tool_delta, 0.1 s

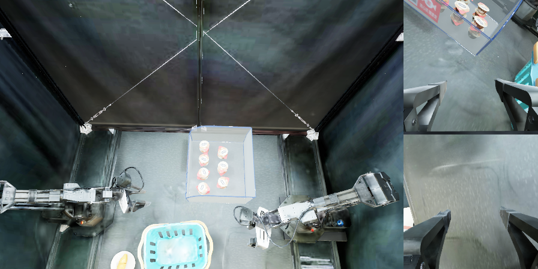R 207 1126 122, -43 88 -20, 20 31 93, 62. L -220 1123 276, 84 53 13, 40 -43 -81, 62. Camera 1238, 1 89 46, 100 -1 0

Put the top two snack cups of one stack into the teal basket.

R536483441499503502500
